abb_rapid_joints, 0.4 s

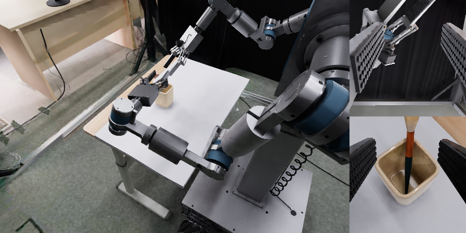R joints 141 -87 -110 -78 38 89 -22, 564 -38 233, 40 49 -78, 77 -64 0, 55. L joints -108 -99 84 -90 -70 86 -117, 529 74 293, 21 -97 -15, 96 24 -16, 51. Camera 87 703 856, 35 -58 -73, -86 -51 0
T_ROB_R: MoveAbsJ [140.6,-86.8,-110.2,-78.5,38.1,89.0,-22.1], vmax, fine, tool0;
T_ROB_R: g_MoveTo 54.6;
T_ROB_L: MoveAbsJ [-107.7,-98.8,84.0,-89.6,-69.8,86.3,-116.7], vmax, fine, tool0;
T_ROB_L: g_MoveTo 51.4;

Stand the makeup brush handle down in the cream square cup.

Stop;
